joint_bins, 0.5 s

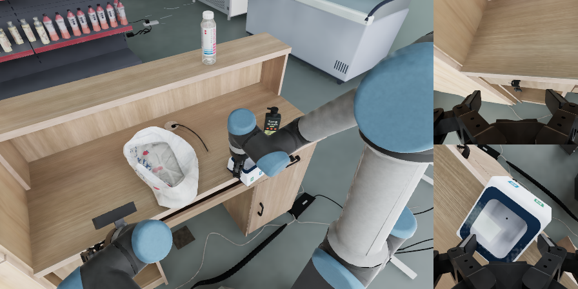R joints -173 -81 136 -156 -104 142, 421 -203 55, 22 -22 -95, -66 68 -31, 85. L joints -248 -119 157 -118 -48 -79, 339 285 100, 57 37 -73, 22 -93 -30, 85. Camera -66 184 777, 60 -35 -71, -51 -86 0

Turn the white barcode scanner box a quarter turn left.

109 122 145 99 151 38 255 128 128 128 128 128 128 255
